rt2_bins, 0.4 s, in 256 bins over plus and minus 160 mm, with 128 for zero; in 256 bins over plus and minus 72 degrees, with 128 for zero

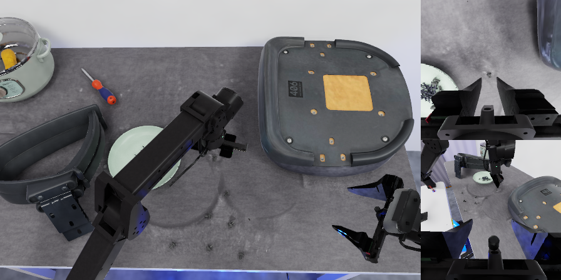R 228 -274 183, 42 71 -57, 86 -50 1, 87. L 428 -4 54, 16 -5 -99, -27 -96 1, 34. Camera 11 -17 850, 49 3 -87, 2 -100 -2

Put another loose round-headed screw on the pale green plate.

0 128 128 128 128 128 128 0 130 128 118 128 128 128 155
